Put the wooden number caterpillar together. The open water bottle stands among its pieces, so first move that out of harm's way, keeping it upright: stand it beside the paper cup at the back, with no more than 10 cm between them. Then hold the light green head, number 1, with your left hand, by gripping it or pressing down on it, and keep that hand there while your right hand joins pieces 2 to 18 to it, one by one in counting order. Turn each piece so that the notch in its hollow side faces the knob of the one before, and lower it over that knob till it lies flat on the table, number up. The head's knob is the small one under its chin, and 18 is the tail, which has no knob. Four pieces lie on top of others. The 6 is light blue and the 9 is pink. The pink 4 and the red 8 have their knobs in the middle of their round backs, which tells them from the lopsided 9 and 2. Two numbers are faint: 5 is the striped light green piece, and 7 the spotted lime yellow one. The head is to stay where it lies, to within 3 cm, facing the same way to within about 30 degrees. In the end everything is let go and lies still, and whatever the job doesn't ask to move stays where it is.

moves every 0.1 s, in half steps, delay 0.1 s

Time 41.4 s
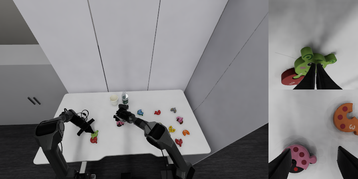C546 R482708368499594534599506487062 L425716344551584484565474571000

R552504522495524497500 L501508498
R544504517496520495500 L501508498
R538504514496516495500 L501508498
R533506511496514495500 L501508498
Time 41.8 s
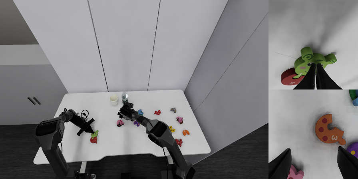C546 R490709373504594533596506473062 L425716344551584484565474571000

R526506506496510495500 L501508498
R526506504496508495500 L501508498
R526508504496508495500 L501508498
R527510505496510495500 L501508498
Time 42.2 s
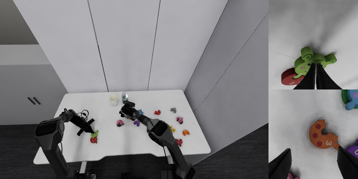C546 R492709375505595532595506469062 L425716344551584484565474571000

R526508506496510495500 L501508498
R523508504496508495500 L501508498
R520508502496506495500 L501508498
R514506499496504495500 L501508498
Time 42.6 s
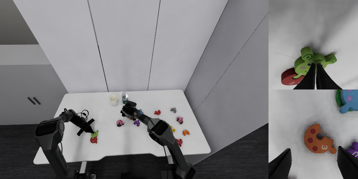C546 R495710376506595532594506465062 L425716344551584484565474571000

R513504498496504495500 L501508498
R511504497496502495500 L501508498
R511502497496502495500 L501508498
R510500499 L501508498
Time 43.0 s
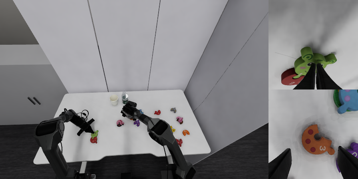C546 R496710376507595530593504465062 L425716344551584484565474571000

R504498500 L501508498
L501508498
R499498502 L501508498
R499498502 L501508498
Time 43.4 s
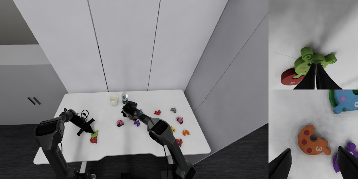C546 R497711375509595529593503464062 L425716344551584484565474571000

L501508498
L501508498
L501508498
R502504508502504501500 L501508498
R505510519502506501500 L501508498
R509524528500508500500 L501508498
R510534529499510497500 L501508498
R508530521499508497500 L501508498
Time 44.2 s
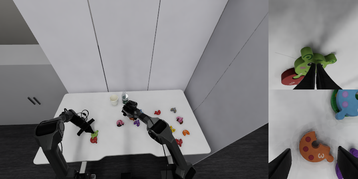C546 R498713379509595529592503462062 L425716344551584484565474571000

R504524509 L501508498
R502516504498502499500 L501508498
R501510503 L501508498
R500508504 L501508498
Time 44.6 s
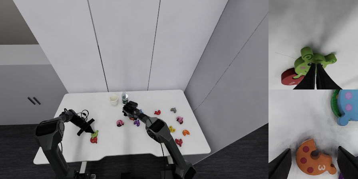C546 R499717380511595528591501459062 L425716344551584484565474571000

R499504502 L501508498
L501508498
L501508498
L501508498
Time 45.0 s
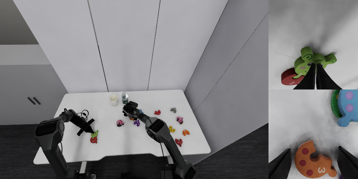C546 R499718380512595527591501459062 L425716344551584484565474571000

R497500501500500500492 L501508498
R499500502500500500492 L501508498
R497500501500500500485 L501508498
R500500500500500500485 L501508498
R500500500500500500485 L501508498
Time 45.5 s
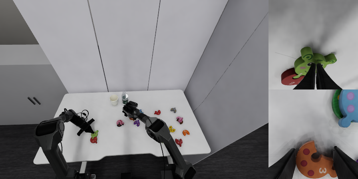C546 R499718381511595528591501459049 L425716344551584484565474571000

R500500500500500500485 L499508497
R500500500500500500492 L501508498
R500500500500500500492 L501508498
R500492500502500501492 L501508498
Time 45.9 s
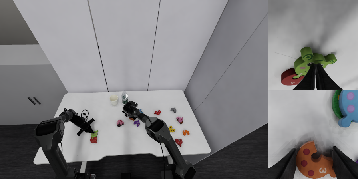C546 R499718381511595528591501459047 L425716344551584484565474571000

R500484500 L501508498
R501470498503500502490 L499508497
R501456498507500504490 L499508497
R501462498505500503490 L501508498
R501476498 L501508498
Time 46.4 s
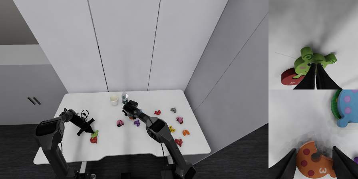C546 R498715381510595529591503459047 L425716344551584484565474571000

R501490498 L501508498
R502492497 L501508498
R502492497 L501508498
R502492497 L501508498
R501494498 L501508498
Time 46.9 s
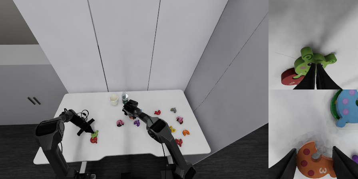C546 R498713381510595530591504459047 L425716344551584484565474571000

R501496498 L499508497
L499508497
L501508498
L501508498
L501508498
R493496496500494500490 L501508498
R486494492499488502490 L499508497
R473488484499478502490 L499508497
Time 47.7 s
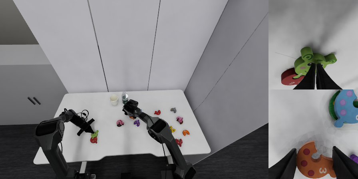C546 R499712381510595530591504459047 L425716344551584484565474571000

R458484477499466502490 L501508498
R442484468497458501490 L501510498
R436484462496452502490 L501508498
R432488462496450502490 L499508497
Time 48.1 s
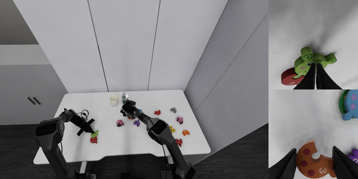C546 R494710377506595530597502474047 L425716344551584484565474571000

R429490462496448502490 L501508498
R427494466498448503490 L501508498
R424494467500448504490 L499508497
R423496468501448505490 L501508498
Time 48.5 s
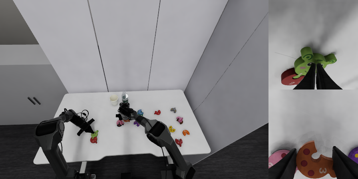C546 R485709370500596528600500501047 L425716344551584484565474571000

R423496468501448505490 L501508498
R422498467501448505490 L499508497
R422502467501448505490 L499508497
R423504465501448505490 L501508498
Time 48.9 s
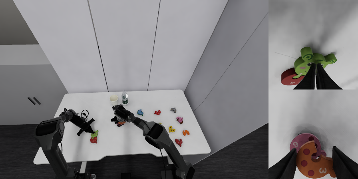C546 R475708364492596526596500528047 L425716344551584484565474571000

R423504465503448507490 L501508498
R423504465503448507490 L499508497
R421506464505448508490 L499508497
R421512464506448506490 L501508498
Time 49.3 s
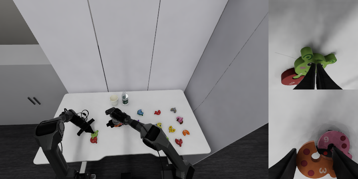C546 R465708358485596523585501553047 L425716344551584484565474571000

R423518465506450506490 L501508498
R424526467504450505490 L501508498
R424530467504450505490 L501508498
R440536476502460504490 L501508498
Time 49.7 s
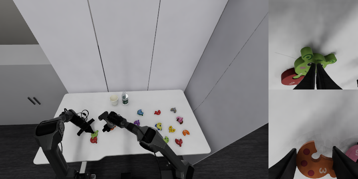C546 R455711353479596520567499574047 L425716344551584484565474571000

R455540482501472503490 L501508498
R470532491500486504490 L501508498
R479524497500492504490 L499508497
R481510500500496507490 L499508497
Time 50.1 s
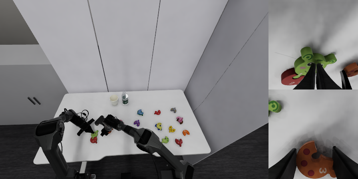C546 R451717349478596517556499583047 L425716344551584484565474571000

R483504501500498507490 L501508498
R483502501500498507490 L501508498
R484504500 L499508497
R484504500500498504514 L499508497
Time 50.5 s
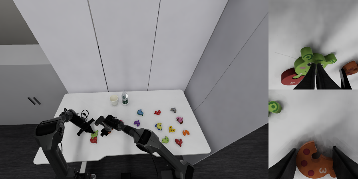C546 R450717349477596517556499583047 L425716344551584484565474571000

R484504500500498504514 L501508498
R487502502500498504509 L501508498
R493500500 L499508497
R496500500 L499508497
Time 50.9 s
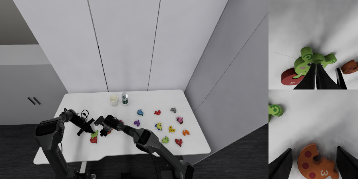C546 R449718349476596516555500583059 L425716344551584484565474571000

L501508498
R500492500 L501508498
R500484500502500501500 L501508498
R502470501502500504500 L499508497
R503456499504500505500 L499508497
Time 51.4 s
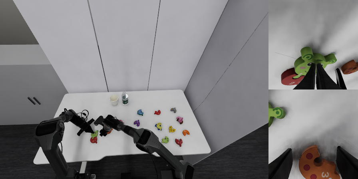C546 R448717350474595516555500584059 L425716344551584484565474571000

R504460498502508504516 L501508498
R506472494501516503516 L501508498
R510488492500530500508 L501508498
R513494489501540498500 L501508498
